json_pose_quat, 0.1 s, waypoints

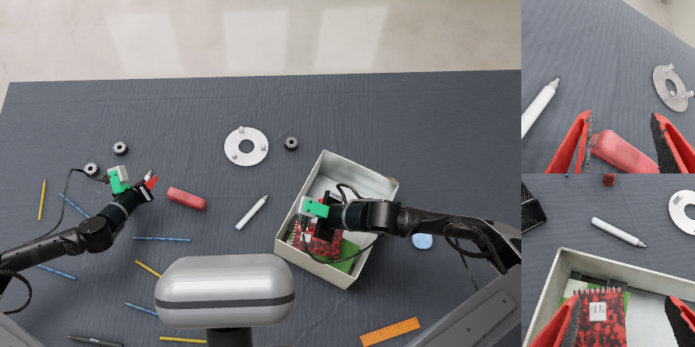R 377 -173 207, 34 57 -75, 93 -32 18, 59. L 526 237 135, 79 -34 -51, -3 -85 52, 39. Camera 27 -46 1208, 43 -2 -90, -5 -100 0
{"right": {"position": [0.377, -0.173, 0.207], "rotation": [0.133, -0.742, -0.569, -0.329], "gripper": 0.059}, "left": {"position": [0.526, 0.237, 0.135], "rotation": [0.251, 0.862, 0.105, 0.428], "gripper": 0.039}}

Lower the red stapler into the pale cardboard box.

{"right": {"position": [0.377, -0.174, 0.207], "gripper": 0.058}, "left": {"position": [0.524, 0.266, 0.103], "rotation": [0.197, 0.876, 0.021, 0.440]}}
